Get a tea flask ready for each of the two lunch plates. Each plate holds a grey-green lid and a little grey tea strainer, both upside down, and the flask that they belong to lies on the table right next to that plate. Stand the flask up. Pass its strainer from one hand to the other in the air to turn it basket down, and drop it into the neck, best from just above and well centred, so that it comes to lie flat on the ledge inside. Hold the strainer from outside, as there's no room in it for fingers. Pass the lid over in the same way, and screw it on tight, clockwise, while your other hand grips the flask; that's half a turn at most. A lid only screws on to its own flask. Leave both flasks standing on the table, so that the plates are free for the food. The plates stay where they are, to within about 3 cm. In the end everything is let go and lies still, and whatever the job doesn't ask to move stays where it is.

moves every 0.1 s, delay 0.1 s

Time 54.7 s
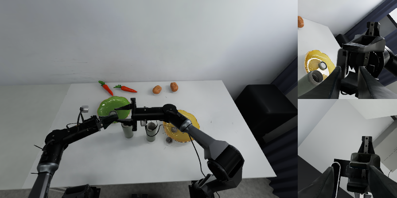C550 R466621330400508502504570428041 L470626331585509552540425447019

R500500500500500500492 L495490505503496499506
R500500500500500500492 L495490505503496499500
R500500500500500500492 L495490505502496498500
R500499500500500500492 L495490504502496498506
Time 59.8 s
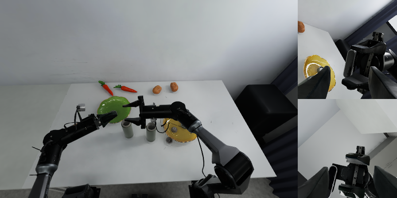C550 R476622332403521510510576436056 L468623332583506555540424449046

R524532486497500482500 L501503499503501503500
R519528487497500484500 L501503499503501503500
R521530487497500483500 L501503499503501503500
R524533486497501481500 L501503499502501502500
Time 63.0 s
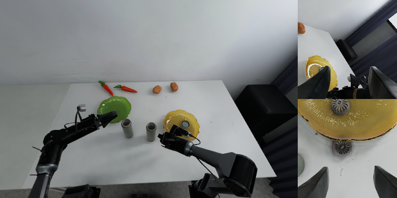C550 R535692326519592535586501450056 L468623332583506555541426447046

R502514503
R503513502
R503513502
R503512501
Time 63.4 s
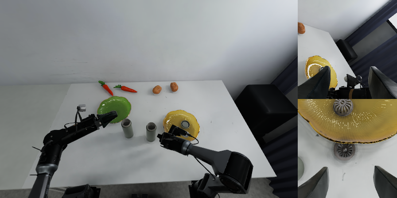C550 R534696328519591536587501450056 L468623332583506555541426447046

R503512501
R503509500
R503507498
R503505497
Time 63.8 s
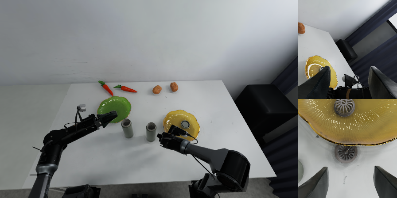C550 R534698329519591536587501450056 L468623332583506555541426447046

R503505497
R504505497
R503505497
R503505497
R503505497
R503505497
R503505497
R503504497
R501502497
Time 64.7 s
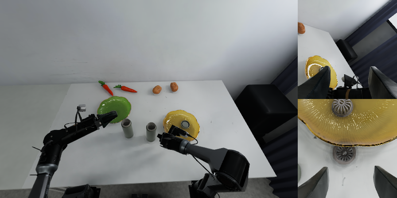C550 R535699329520591536586501449056 L468623332583506555541426447046

hold
hold
hold
R499508503
R499516507500499499500
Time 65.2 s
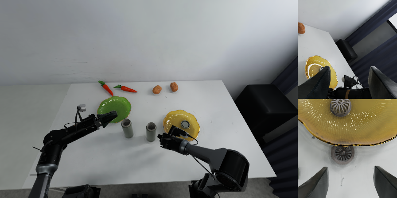C550 R535699328521591536586500449056 L468623332583506555541426447046

R499522511501499499500
R500522512
R501516510
R502513508
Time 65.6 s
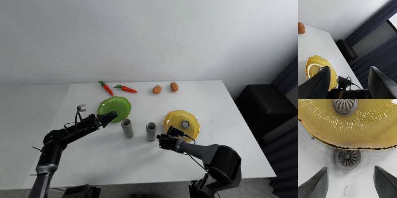C550 R535706331521591537587499451056 L468623332583506555541426447046

R502512507
R502509505
R503508504
R503507504
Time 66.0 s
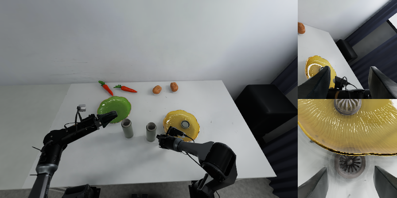C550 R535709333521590537587500451056 L468623332583506555541426447046

R503507504
R503507505
R503508505
R503508504
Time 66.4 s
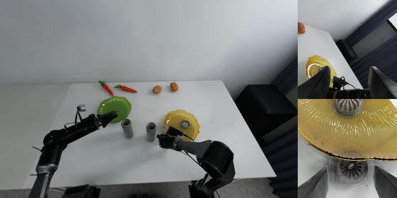C550 R535712335521590537587500451056 L468623332583506555541426447046

R503505503
R503502502
R502501501
hold
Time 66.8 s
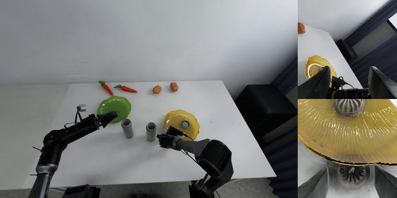C550 R536713335521590537587500451056 L468623332583506555541426447046

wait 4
R501500500500501499495
R501500500500501499495
R501500500500501499492
R501499500500500499492
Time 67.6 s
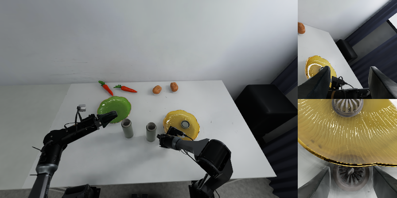C550 R536714335522590537587500450050 L468623332583506555541426447046

R500499500501500499492
R500498500501500499492
R500499500500500500492
R501499499500500499492
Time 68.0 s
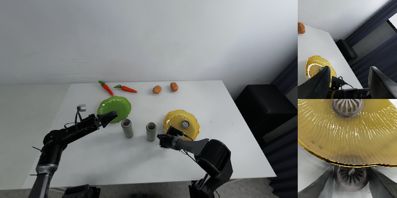C550 R536714336522590537586500449041 L468623332583506555541426447046

R501499499500500499495
R501499499500500500506
R499496493
R498493486
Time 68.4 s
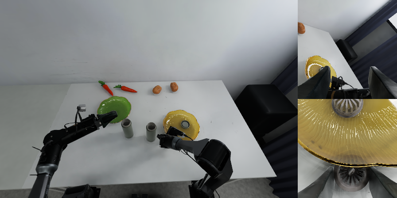C550 R536714335522590537586500450041 L468623332583506555541426447046

R497483481
R498474479
R495461476499503502500
R492451474497503505500
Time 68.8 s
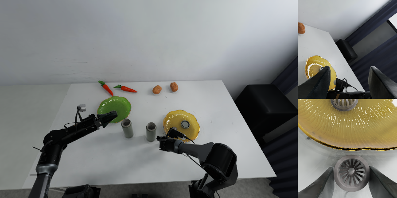C550 R535709330521590538586501450041 L468623332583506555541426447046

R484452481496505512500
R478458488494506518500
R475464492493506521500
R474465494493505523500
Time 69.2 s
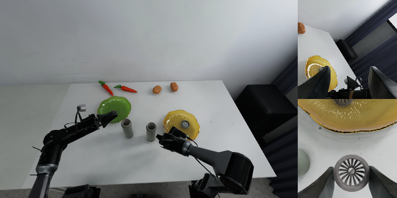C550 R530695325511594532582510444041 L468623332583506555541426447046

R473465494493504523500
R472463495494503524500
R471462495494501524500
R470460494494500525500
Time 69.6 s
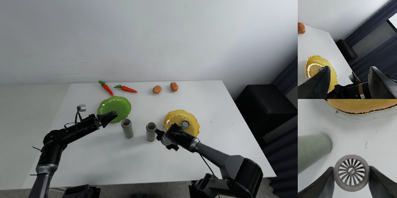C550 R522684324489596524574524437041 L468623332583506555541426447046

R469459494495498525500
R468457494495497525500
R467456494496496525500
R467455494496495526500
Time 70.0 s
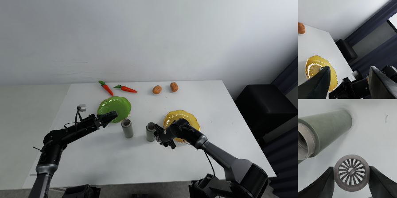C550 R513673322466592517566536434041 L468623332583506555541426447046

R467455494497495526500
R468454494498494526500
R468453496499494526500
R469452497499493527500
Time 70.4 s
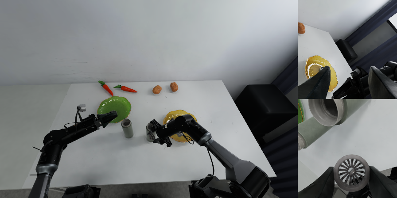C550 R503661321442581509557548433041 L468623332583506555541426447046

R470451500499493527500
R471453502499494527500
R472455506499494526500
R474456509498495526500
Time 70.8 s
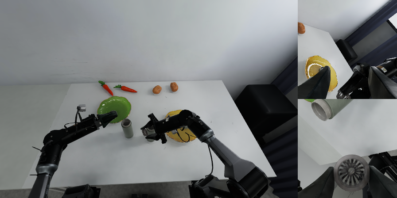C550 R495647321422562504544560433041 L468623332583506555541426447046

R476456514499495527500
R478457516499496527500
R481457520500497527500
R483457523500497527500
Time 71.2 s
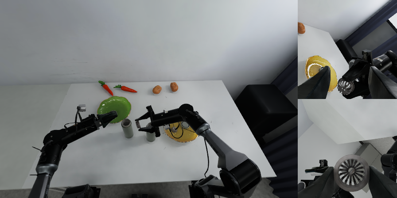C550 R488637327408540500529566430041 L468623332583506555541426447046

R481458521501497527500
R478458519501498526500
R480466509502498518500
R483473501503498511500
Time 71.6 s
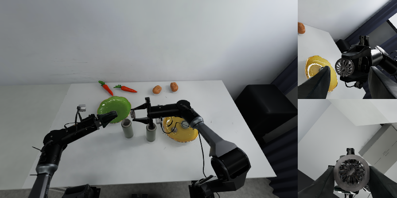C550 R482627335401516499512568428041 L468623332583506555541426447046

R486480495503498507500
R489483496503499505500
R489485497503500504500
R490485498503500504500
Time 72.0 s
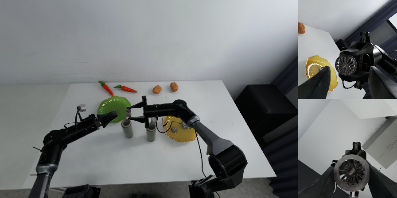C550 R478624334401511497510569428041 L468623332583506555541426447046

R490485498503500504500
R493486498502500504500
R496487499502500504500
R497487499502500504500
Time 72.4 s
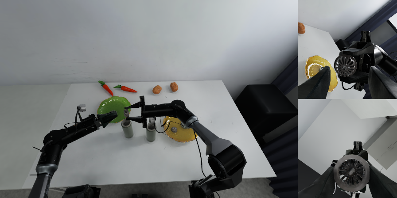C550 R476624334401511497509569428041 L468623332583506555541426447046

R498487499502500504500
R498488499502500503500
R498488499503499503500
R498488499502499503500
R498488499502499503500
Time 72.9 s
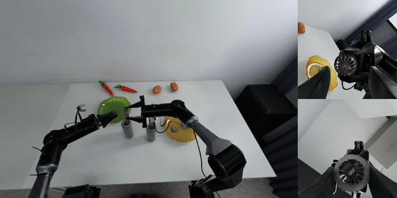C550 R476623334401510497509569428041 L468623332583506555541426447046

R498489498502499503500
R498489498502499503500
R498489498502499503500
R498489498502499503500
R498489497502499503500
R499488497502499503500
R499490497502500503500
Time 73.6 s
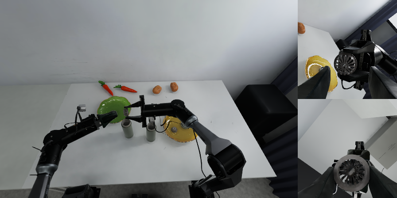C550 R476623334401510497509569428041 L468623332583506555541426447046

R499490497502500503500
R499491497502499503500
R499491497502499502500
R499491497502499502500
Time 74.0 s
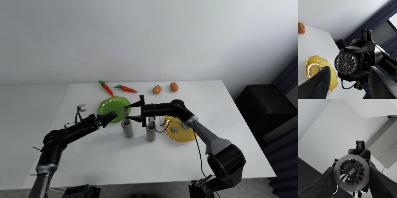C550 R476622334400509497508569428041 L468623332583506555541426447046

R499492497
R499492497
R499492497
R499492497
R499492497
R499492497
R499493497
R499494498
R500496498
R500497498
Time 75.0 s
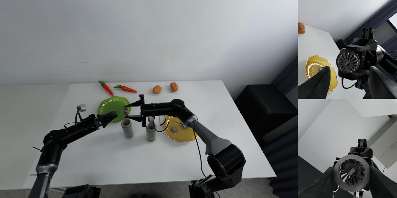C550 R476621334400508497508570429041 L468623332583506555541426447046

R500498498
R500498498
R494497495 L500500500500500500510
R487496493 L500500500500500500510
R483496493 L500500500500500500505
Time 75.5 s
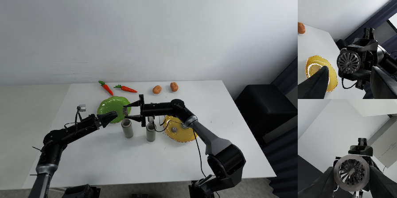C550 R475621333400508496508570430041 L468623332583506555541426447053

R484497495
R487499499
R491500502499503500500
R492501503498503500500
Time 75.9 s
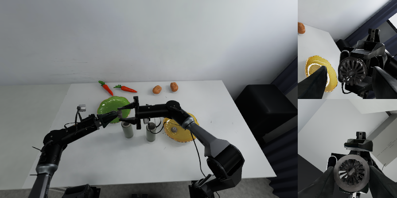C550 R470619329400507495509572431041 L468623332583506555541426447055

R492501502498502500500
R492501502
R492501502
R492502502
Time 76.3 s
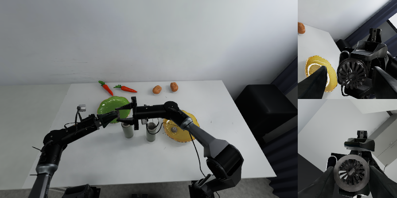C550 R467618328400507495508572431041 L468623332583506555541426447055

R495502503498502499500
R497503505498502499500
R499503505
R499504505
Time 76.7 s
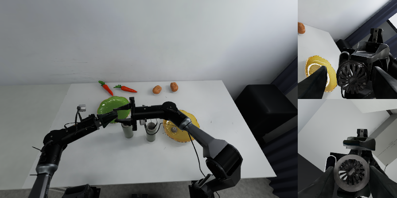C550 R466618327400506495508572431041 L468623332583506555541426447055

R500504505
R500504505
R500504505
R500504505
R500504505
R500504505
R500503503
R500502502
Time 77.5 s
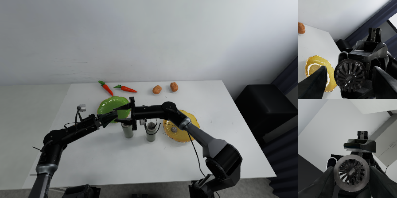C550 R466619328400507496508571430041 L468623332583506555541426447055

hold
hold
L500500500500500500495
L500500499500500500495
L500500499500500500492
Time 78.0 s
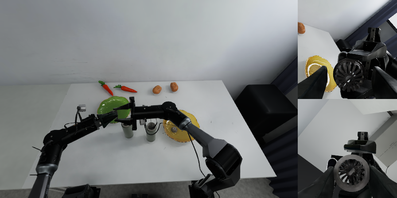C550 R466619329400507496508571430041 L468623332583506555541426447053

L499500500500500500492
L500500500500500500492
L500500500500500500492
L499500500500500500492
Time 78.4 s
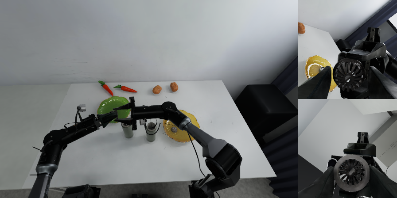C550 R466619329400507496508571429041 L468623332583506555541426447043

L500500500500500500492
L500500500500500500492
L500500500500500500492
L500500499500500500492
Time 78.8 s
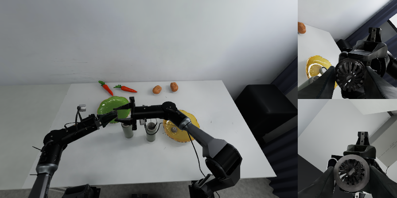C550 R466619329400507496508570429041 L468624333583507555541426447033

L500499499500500500492
L500499499500500500495
L500499499500500500495
L500499499500500500506
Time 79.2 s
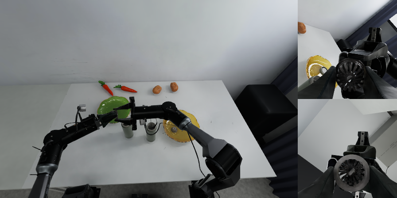C550 R466619329400507496508570429041 L468624333583507555541426447032

hold
hold
hold
R500500500500501500519
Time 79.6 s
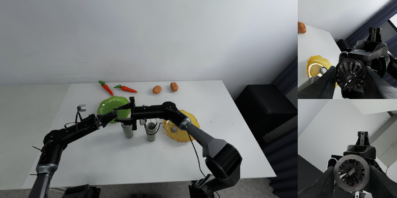C550 R466619329400507496508570429041 L468624333583507555541426447032

R500500500500501500519
R500500500500500500510
hold
R500500498
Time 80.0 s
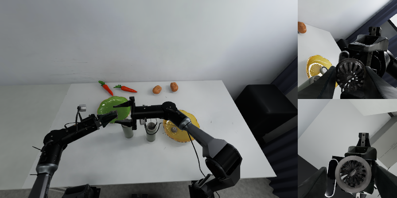C550 R466619329400508498507571430060 L468624332583507555542426447032

R500499498
R500501500500500500500
R500503502500501499500
R500504503
R500503502
R499502501
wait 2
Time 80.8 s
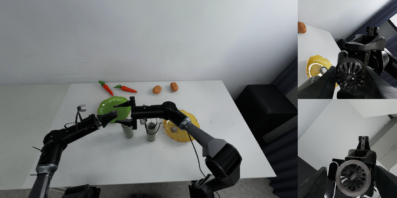C550 R466620330400509498507571430060 L468624332583507555542426447032

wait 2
R500500499500500500495
R500500499500500500495
R500500499500499500492
R500500499500499500492
R500500498500499500492
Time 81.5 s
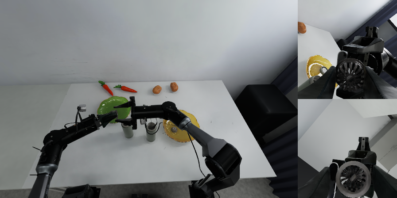C550 R466620331400509499507571430050 L468624332583507555542426447032

R500499498500499500492
R500499498500499500492
R500499499500500500492
R500498499500500500492
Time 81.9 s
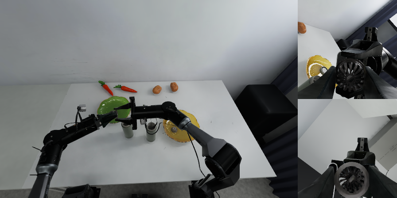C550 R466621330400509498508571430042 L468624332583507555542426447032

R500498499500500500495
R500498499500500500495
R500498499500500500506
hold
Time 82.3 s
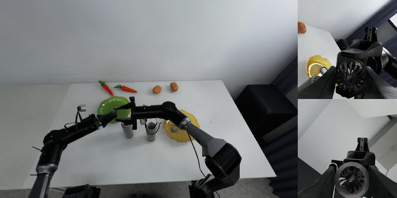C550 R466621330400509498508571430041 L468624332583507555542426447032

hold
hold
hold
L500500500500500500520
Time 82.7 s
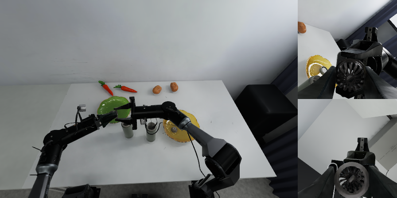C550 R466621330400509498508570429041 L468624332583507555541426447032

L500500500500500500520
L500500500500500500512
R500498498
R500498498
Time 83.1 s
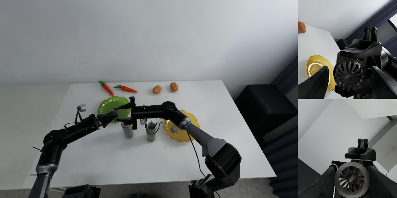C550 R466621331400510499508570430041 L468624332583507555541426447050

R500498498
R500498498
R503498498505499499500 L494500497502497503500
R507499499509499497500 L488499493503493505500
R513498499516499494500 L481507496501489510500
R517498500520499492500 L476516500498487514500
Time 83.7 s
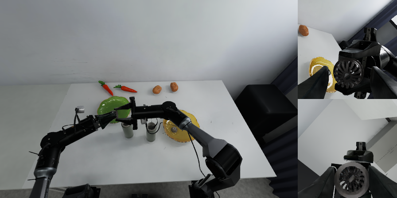C550 R466621330401512499509574433041 L466622331581508559546429446050

R517499500522498491500 L478528513492489515500
R516501499521497490500 L482534523487493514500
R512503499516497492500 L486529524488495511500
R509507500515497491500 L487531527486496510500
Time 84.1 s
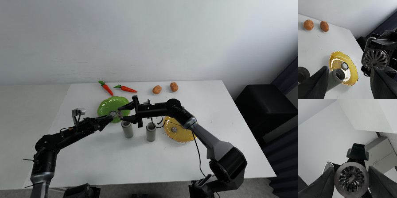C550 R471621330402520501517586451041 L460630332573525563561434456050

R506511502515496490500 L488534529486497511500
R505510502514496491500 L489531527487497510500
R504512502514495490500 L489533528488497512527
R504516503514495489500 L488536530487497513527
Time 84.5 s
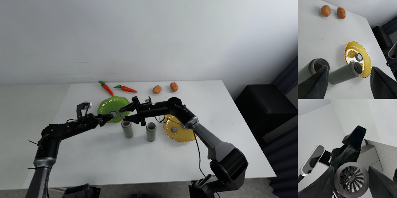C550 R473623330405530502527591468041 L456641340568544558569435469063

R503517504513495489500 L489533528489498512515
R502519504512494489500 L488534529489498513500
R501520504512494488500 L488535530490498514500
R500519503512494489500 L488534529491498514500
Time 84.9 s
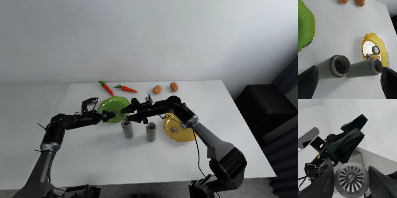C550 R474627331408538503537591481041 L453650346562559552576440476077

R501519503512493489500 L488535529491497514500
R501519504512493489500 L488536530492498515500
R501519504512493488500 L488536530493498515500
R501519504512493488500 L487536531494498516500
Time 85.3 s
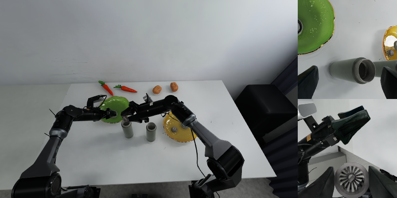C550 R474632332412548503547588497041 L449661354552573544585450483077

R501519504512493488500 L487537531494498516500
R501519504512493488500 L487536532495499516500
R502519503511492488500 L488537532496499517500
R502520504511492488500 L488537532497499517500
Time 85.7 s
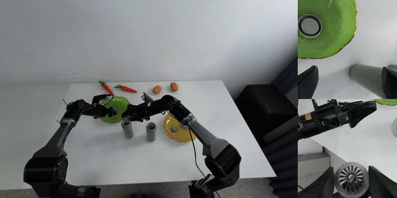C550 R475637333418557505557581512041 L445673362539585537592463487077

R502520504511492488500 L488536532498499517500
R501515503508494492500 L491525524500499512500
R501515503508494491500 L491525524500500512500
R502516503508494490500 L491528527501500513500
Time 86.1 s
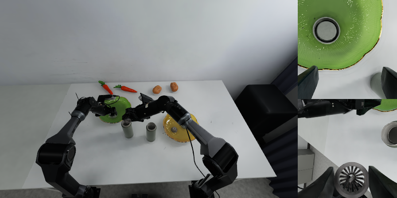C550 R476641333423564507563573525041 L441683369525592532597478488077

R502518504510493489500 L489533531501500515500
R502515503507494491500 L492525524501500512500
R502517504509492489500 L492523523501501511500
R502520505512491486500 L493523524502501511500
